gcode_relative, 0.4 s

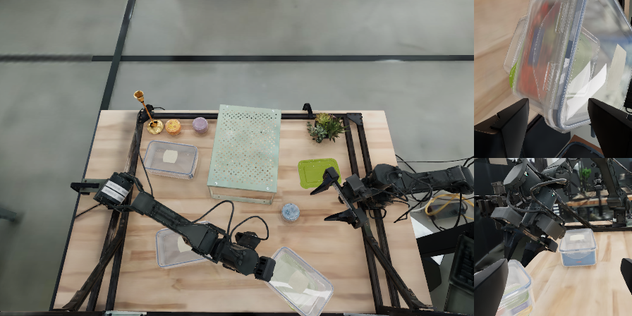R -69 -225 214, -35 93 3, 92 35 -16, 81. L -249 -59 115, -26 -69 -68, -23 -64 74, 45. Camera -299 14 1037, 42 1 -91, 1 -100 -1

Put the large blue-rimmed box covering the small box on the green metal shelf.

T2 G91 G1 X-0.2 Y0.0 Z0.4 A0.0 B0.0 C0.0 S32.3
